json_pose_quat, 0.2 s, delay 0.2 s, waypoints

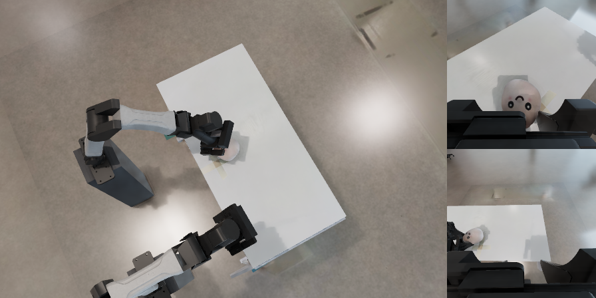R 334 -239 223, 72 4 -69, 3 -100 -2, 74. L 423 66 44, 47 -43 -77, -66 -75 2, 62. Camera 256 -295 1455, 12 23 -96, 88 -47 0
{"right": {"position": [0.334, -0.239, 0.223], "rotation": [0.015, -0.919, -0.011, -0.393], "gripper": 0.074}, "left": {"position": [0.423, 0.066, 0.044], "rotation": [0.127, 0.882, -0.328, 0.314], "gripper": 0.062}}

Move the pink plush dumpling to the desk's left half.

{"left": {"position": [0.409, 0.104, 0.081], "rotation": [0.130, 0.878, -0.332, 0.320], "gripper": 0.060}}
